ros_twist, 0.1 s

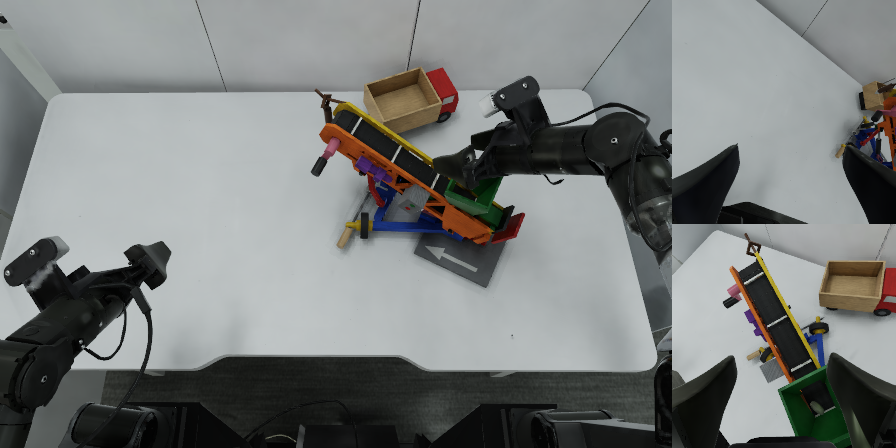R 370 -167 259, 40 59 -70, 62 -74 -27, 78. L 197 271 258, 69 -11 -72, 35 -82 45, 90. Camera 2 -3 847, 40 2 -92, 1 -100 -2

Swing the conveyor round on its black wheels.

right_twist: {linear: {x: 0.020, y: 0.028, z: -0.056}, angular: {x: -0.23, y: -0.34, z: 0.56}}
right_gripper: {position: 0.078}
left_twist: {linear: {x: 0.000, y: 0.000, z: 0.000}, angular: {x: 0.00, y: 0.00, z: 0.00}}
left_gripper: {position: 0.090}
